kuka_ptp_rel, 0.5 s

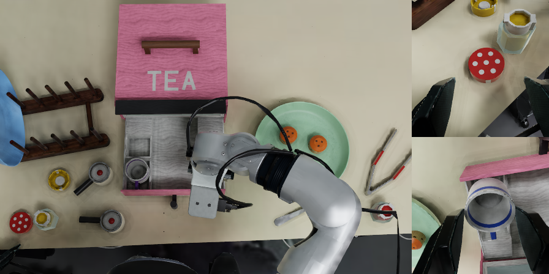R joints -100 -49 90 -2 2 -20 72, 260 -58 93, 0 0 -100, 13 99 0, 45. L joints 42 55 30 12 -39 -18 -67, 133 333 36, 62 -49 -61, -63 -78 -1, 62. Camera 93 -53 930, 27 1 -96, 4 -100 0

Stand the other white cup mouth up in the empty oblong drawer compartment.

R: PTP_REL {A1 1.51, A2 0.82, A3 0.72, A4 -0.05, A5 -1.83, A6 0.90, A7 -1.57}
R: GRIP(0.0)
L: GRIP(61.5)
